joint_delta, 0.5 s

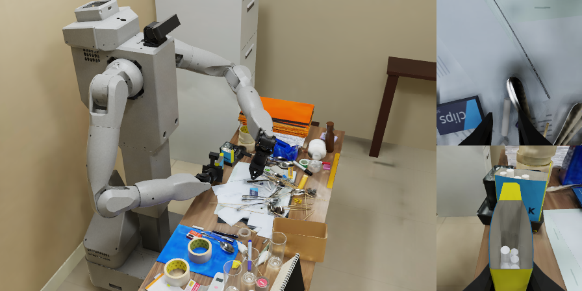R joints -6 -34 54 102 -14 -2 37, 320 114 39, 0 96 -29, 100 0 0, 25. L joints 59 37 -86 -89 -18 -36 81, 504 87 60, -24 -2 -97, -3 100 -1, 24. Camera 890 -1451 1310, -28 78 -56, 94 34 0

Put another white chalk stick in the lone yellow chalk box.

R500500500500500500500497 L523479465532480469471499
